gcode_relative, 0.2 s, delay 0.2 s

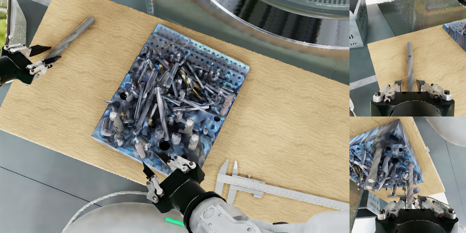R 275 105 440, 33 62 -71, -89 46 0, 24. L 441 414 261, 65 -28 -71, -40 -92 1, 31. Camera 202 34 1221, 20 7 -98, 34 -94 0

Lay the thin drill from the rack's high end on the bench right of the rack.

T1 G91 G1 X3.8 Y6.4 Z-7.3 A0.0 B0.0 C0.0 S23.5
T2 G91 G1 X0.0 Y0.0 Z0.0 A0.0 B0.0 C0.0 S30.7
